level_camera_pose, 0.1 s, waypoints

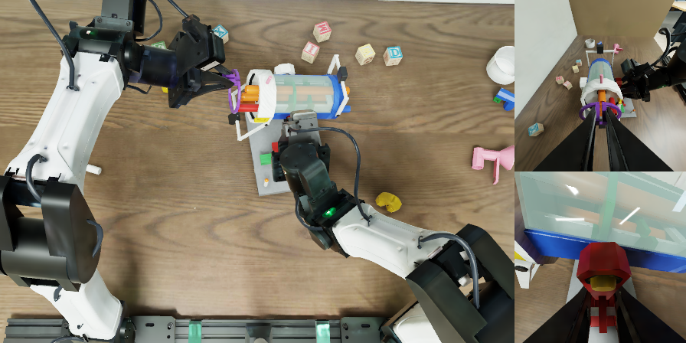R 93 755 327, -13 49 86, 99 -2 15, 27. L -29 625 367, 87 48 12, 13 2 -99, 14. Camera 856, 3 95 32, 100 -4 0
R523689332487549586599498515027 L493656342587548512513502401014

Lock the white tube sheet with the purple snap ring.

R523689332488549586599498515000 L494659341586549512514499401000
